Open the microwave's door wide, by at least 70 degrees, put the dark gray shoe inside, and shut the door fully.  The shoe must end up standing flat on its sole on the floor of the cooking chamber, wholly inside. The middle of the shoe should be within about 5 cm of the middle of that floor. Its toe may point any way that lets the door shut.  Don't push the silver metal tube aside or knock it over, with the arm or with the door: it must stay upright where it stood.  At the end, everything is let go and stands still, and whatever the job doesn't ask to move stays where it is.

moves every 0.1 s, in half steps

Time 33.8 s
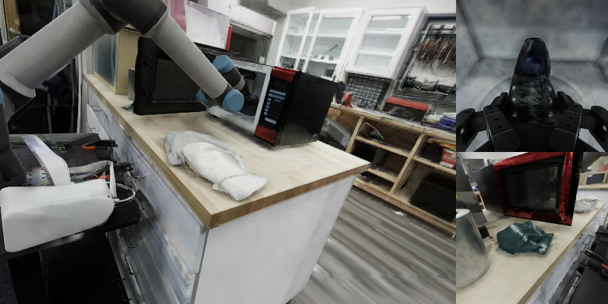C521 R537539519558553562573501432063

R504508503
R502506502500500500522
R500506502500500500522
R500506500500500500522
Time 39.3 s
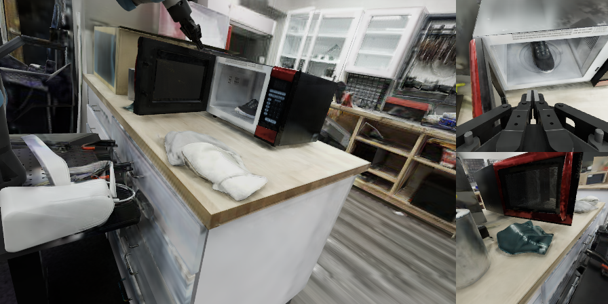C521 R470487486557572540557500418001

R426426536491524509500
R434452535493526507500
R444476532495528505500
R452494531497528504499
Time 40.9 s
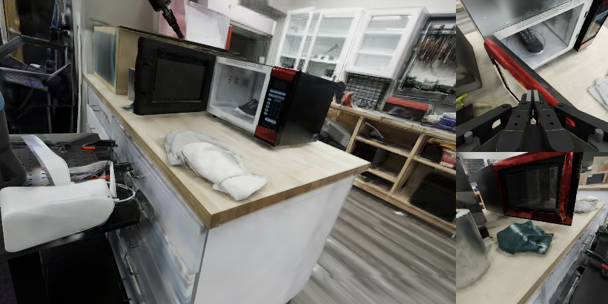C521 R449483499564576510516500401001

R475532521498518500499
R478540519498514500499
R480544517498512500499
R482548514498512500499
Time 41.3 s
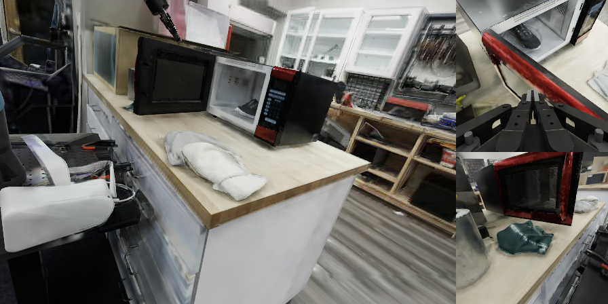C521 R446486501564576506509500400001

R482550514498512500499
R481550513498512500499
R491552507498508500499
R498552500
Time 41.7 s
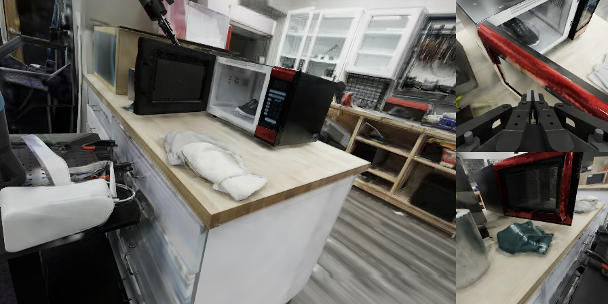C521 R444491502564576502504500400001

R505552495498500500499
R511552491
R515552488
R516552486
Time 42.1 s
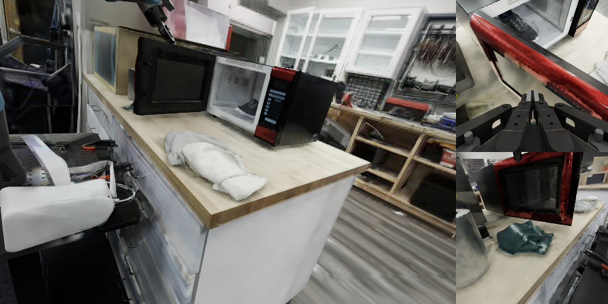C521 R445497501564576502505499400001

R516550486500498502499
R513538488
R518528484500496500499
R524516481500492500499
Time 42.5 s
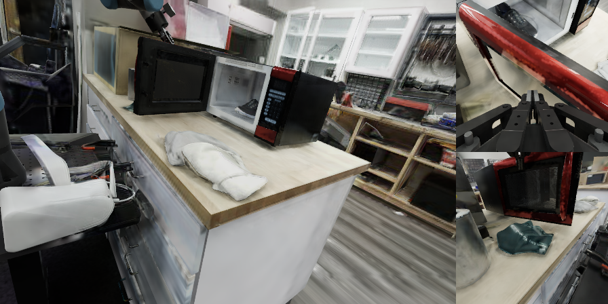C521 R447502500564577503506499400001

R529510476500490500499
R535506471500490500499
R536504469500488500499
R538502469500488500499
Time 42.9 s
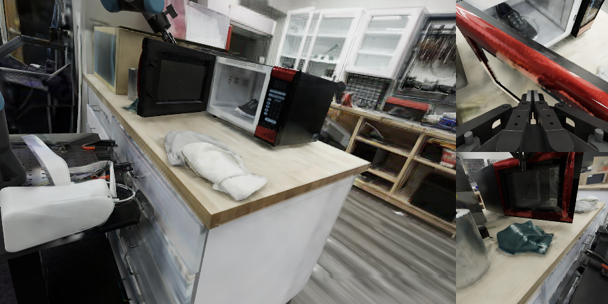C521 R451502497564577506510499400001

R538502469500488500499
R536502469500490500499
R537502471500488500499
R539502473500488500499
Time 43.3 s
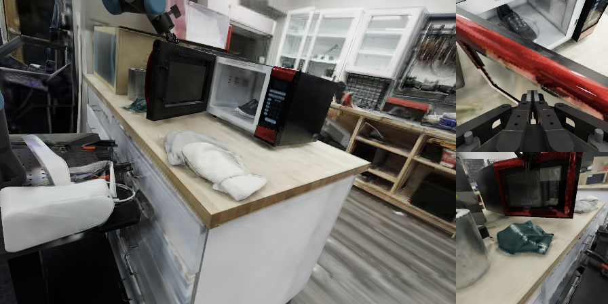C521 R456502493564577509515499401001

R541502474500486500499
R543502476500484500499
R543502476500484500499
R544502478500484500499
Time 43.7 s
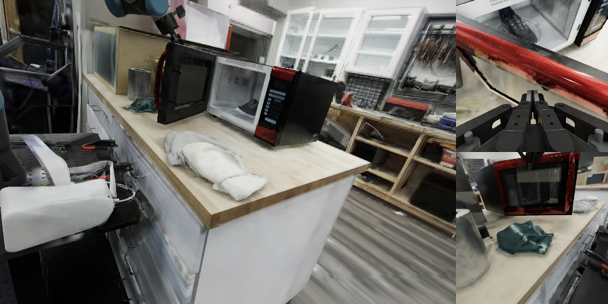C521 R461503491563577513521499402001

R544500478500484500499
R542500478500484500499
R542500480500484500499
R544500484500484500499
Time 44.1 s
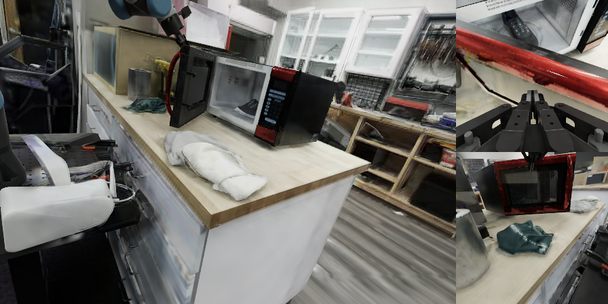C521 R466502488562577517527499404001

R547502486500484500499
R547502488500484500499
R549502490500484500499
R549502490500484500499
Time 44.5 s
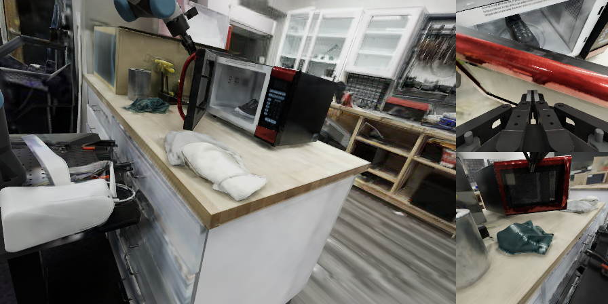C521 R471502487560577521534500406001

R549502490500484500499
R545504490498484500499
R546504494498484500499
R548506498498484500499
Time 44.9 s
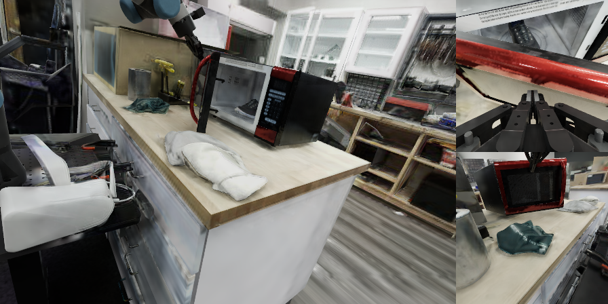C521 R477502486559577525540499408001

R549506502500484500499
R551504503500484500499
R551504503500484500499
R553504505500484500499
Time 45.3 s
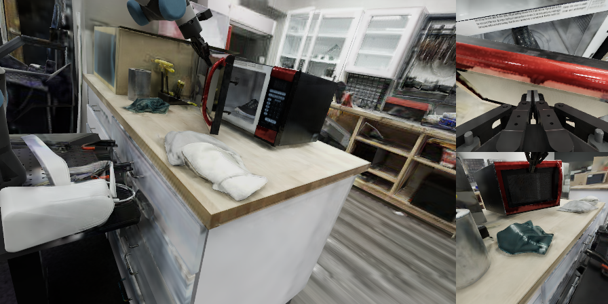C521 R482502486557577529546499411001

R553504505500484500499
R551504505500484500499
R547504508500486500499
R543504508500486500499
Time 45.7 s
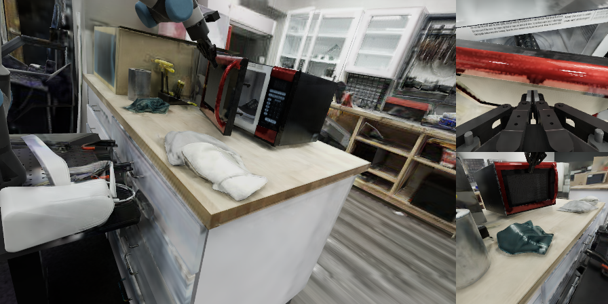C521 R488502486555577533552499415001

R540502511500488500499
R536502511500488500499
R532502512498490500499
R530504510498490502499
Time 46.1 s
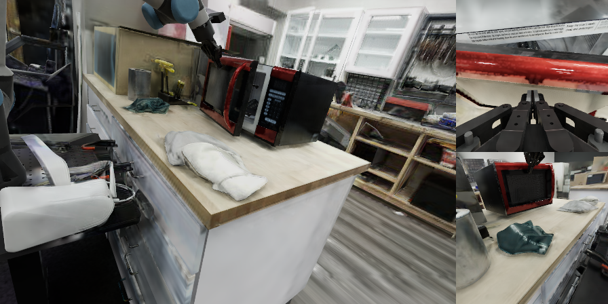C521 R492502487554577536556499417001

R526504511498492502499
R523504509500492502499
R521504509500494500499
R521504507
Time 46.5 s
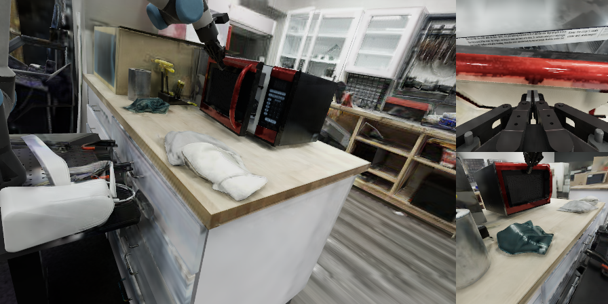C521 R495502488552577537559499419001

R519504508500494500499
R517504506
R517504506
R515504506
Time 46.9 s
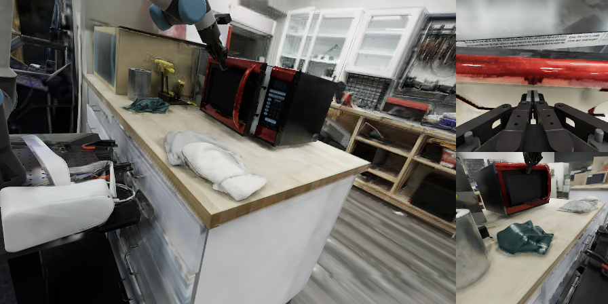C521 R496502489551577538560499420001

R513504504500496500499
R513506504
R511506505
R511506505
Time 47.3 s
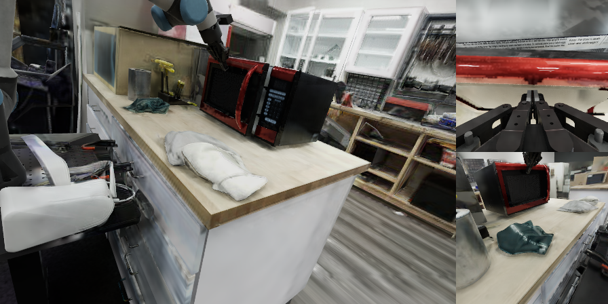C521 R498502489551577539561499421001

R511504505498496502499
R511504505
R511504505
R511504505
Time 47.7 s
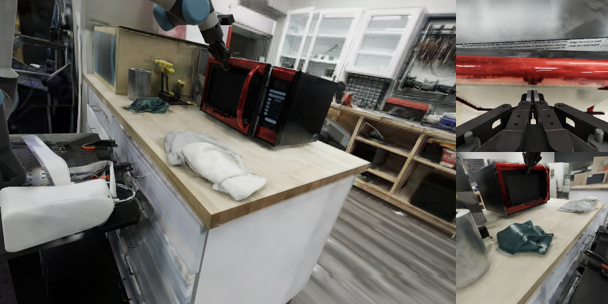C521 R498502490550577540562499422001

R511504505500498500499
R511504505
R511504505
R508504503
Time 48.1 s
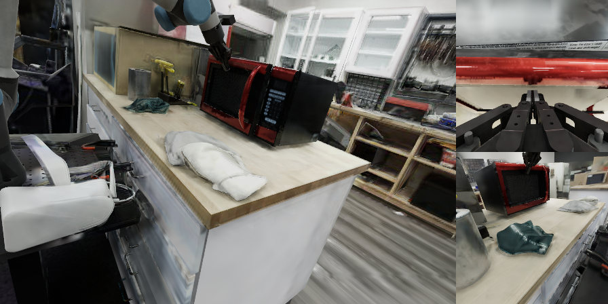C521 R499502490550577540563499422001

R506504503
R506504501
R504504501
R504504501
R502504502
